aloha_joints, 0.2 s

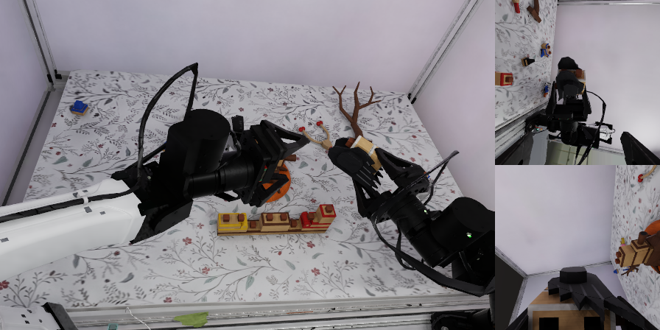R joints 68 73 26 45 45 103, 249 -134 236, 94 35 -2, -9 18 -98, 74. L joints -51 75 46 18 19 -91, 222 36 285, 34 -93 -16, 11 -13 99, 85. Camera -122 206 699, 62 -18 -77, -10 -98 15
[-0.888, 1.309, 0.809, 0.315, 0.323, -1.590, 0.89, 1.193, 1.282, 0.450, 0.788, 0.786, 1.805, 0.78]

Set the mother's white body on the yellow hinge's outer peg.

[-0.821, 1.296, 0.779, 0.322, 0.528, -1.591, 0.90, 1.150, 1.295, 0.479, 0.801, 0.498, 1.773, 0.65]
